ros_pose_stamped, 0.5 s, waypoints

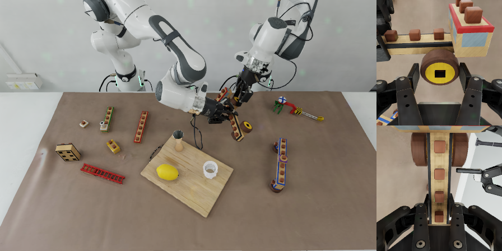R 464 151 170, -5 86 -50, -17 49 86, 32. L 381 180 179, 16 -24 -96, -99 -4 -16, 57. Camera 1043 -50 897, -59 1 -81, 1 100 1
right_pose: {position: {x: 0.4644, y: 0.1509, z: 0.1696}, orientation: {x: -0.089, y: 0.862, z: 0.499, w: 0.021}}
right_gripper: {position: 0.0321}
left_pose: {position: {x: 0.3812, y: 0.1800, z: 0.1794}, orientation: {x: 0.707, y: -0.692, z: 0.143, w: 0.029}}
left_gripper: {position: 0.0570}

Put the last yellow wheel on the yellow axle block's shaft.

right_pose: {position: {x: 0.4659, y: 0.1505, z: 0.1669}, orientation: {x: -0.090, y: 0.862, z: 0.498, w: 0.021}}
right_gripper: {position: 0.0002}
left_pose: {position: {x: 0.3817, y: 0.1812, z: 0.1809}, orientation: {x: 0.704, y: -0.694, z: 0.146, w: 0.027}}
left_gripper: {position: 0.0697}
